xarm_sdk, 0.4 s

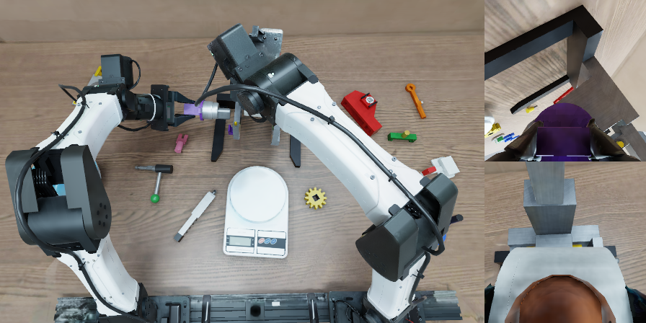R 450 -20 242, 66 -11 -74, -15 -99 2, 69. L 457 150 119, 28 -75 -59, 85 -9 52, 26. Camera 65 26 792, 35 0 -94, -3 -100 -1
right.set_servo_cartesian([449.9, -20.2, 241.6, 178.7, -42.1, -7.7])
right.set_gripper_position(640)
left.set_servo_cartesian([456.6, 149.7, 119.3, 138.7, 37.7, 55.4])
left.set_gripper_position(241)

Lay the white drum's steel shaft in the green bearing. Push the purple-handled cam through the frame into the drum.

right.set_servo_cartesian([442.9, -12.2, 213.0, 179.5, -40.2, -5.5])
right.set_gripper_position(258)
left.set_servo_cartesian([455.2, 146.8, 113.7, 138.7, 38.4, 55.6])
left.set_gripper_position(0)
